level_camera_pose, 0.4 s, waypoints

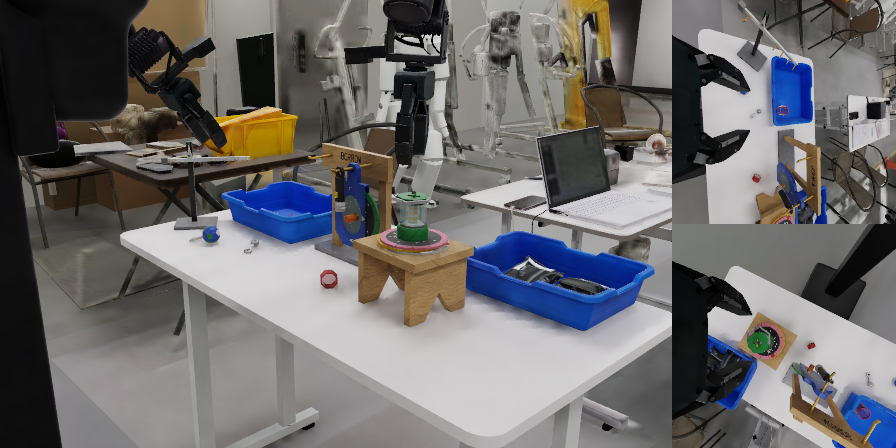R 134 254 1200, -1 100 1, 36 -1 93, 86. L -276 273 1505, 44 84 33, 61 -1 -79, 75. Camera 540, 0 30 96, 100 1 0
R534563550499600501536499593086 L431568626544584533561499421075

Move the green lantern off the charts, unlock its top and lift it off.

R534566550498600500493499600086 L431568626544584533561500421074
